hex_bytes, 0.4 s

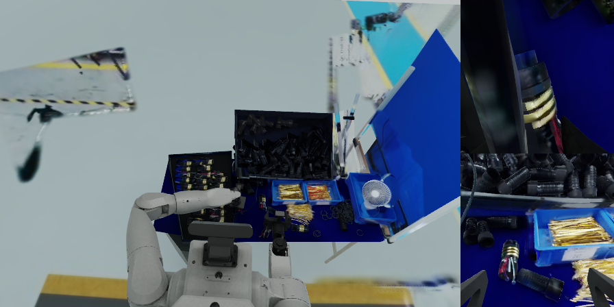R 254 1323 525, 8 33 94, 100 -2 -8, 89. L 50 1454 627, 10 98 18, 97 -5 -25, 40. Camera 1488, 1 83 56, 100 -1 0

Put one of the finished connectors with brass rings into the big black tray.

8008008008008008000299117894BD70E883903FFF
